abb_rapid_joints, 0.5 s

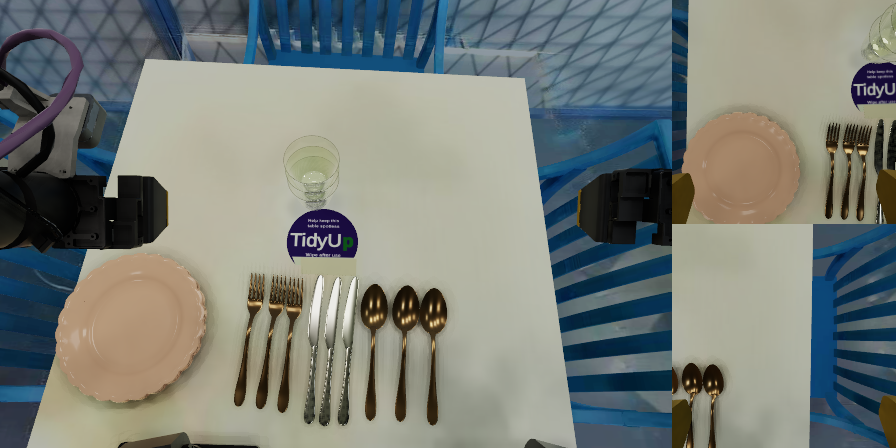R joints -13 77 97 -83 -6 -12, 276 -276 315, 46 0 -89, 0 -100 0, 93. L joints 11 76 93 -82 6 10, 272 264 303, 44 -3 -90, -1 -100 2, 89. Camera 93 25 698, 38 1 -92, 2 -100 0
T_ROB_R: MoveAbsJ [-12.9,77.4,96.9,-83.0,-5.6,-11.6], vmax, fine, tool0;
T_ROB_R: g_MoveTo 93.0;
T_ROB_L: MoveAbsJ [11.2,76.0,92.9,-81.6,6.2,10.0], vmax, fine, tool0;
T_ROB_L: g_MoveTo 89.1;

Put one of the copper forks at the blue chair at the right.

T_ROB_L: MoveAbsJ [-5.9,65.5,63.2,-68.5,-1.0,-6.0], vmax, fine, tool0;
T_ROB_L: g_MoveTo 66.3;
